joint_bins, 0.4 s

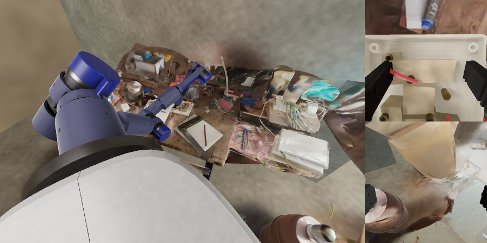R joints -95 76 99 -103 21 46 -10, 582 -418 14, 81 2 -59, 3 -100 1, 82. L joints 51 72 -96 -58 10 108 -112, 373 766 -2, -23 27 -94, 75 66 1, 58. Base. Head 60 49. Camera 6 70 723, 33 57 -75, 86 -50 0

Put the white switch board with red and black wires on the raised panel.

128 128 128 128 128 128 128 255 115 132 133 131 129 137 125 56 128 128 128 128 128
